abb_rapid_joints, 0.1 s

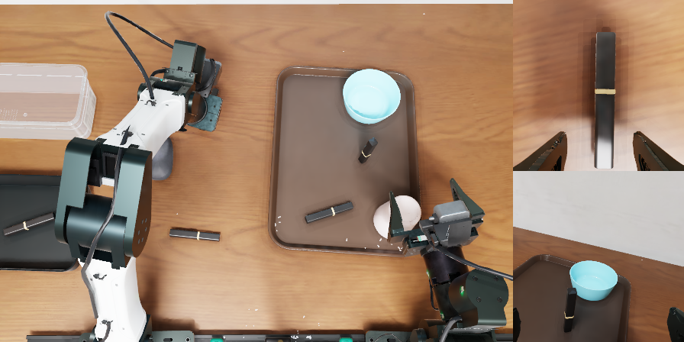R joints 0 2 2 -4 -10 -10, 243 -224 195, 99 16 -7, 17 -97 17, 92. L joints -13 120 81 -28 3 4, 465 153 41, 37 -11 -92, -29 -96 0, 41. Camera 26 42 908, 34 0 -94, 0 -100 0
T_ROB_R: MoveAbsJ [-0.1,1.7,1.9,-3.8,-9.9,-9.5], vmax, fine, tool0;
T_ROB_R: g_MoveTo 91.6;
T_ROB_L: MoveAbsJ [-12.5,120.2,80.9,-28.2,3.1,3.8], vmax, fine, tool0;
T_ROB_L: g_MoveTo 40.7;

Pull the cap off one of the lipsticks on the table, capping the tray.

T_ROB_L: MoveAbsJ [-12.8,121.5,77.2,-24.5,2.8,3.5], vmax, fine, tool0;
T_ROB_L: g_MoveTo 39.6;
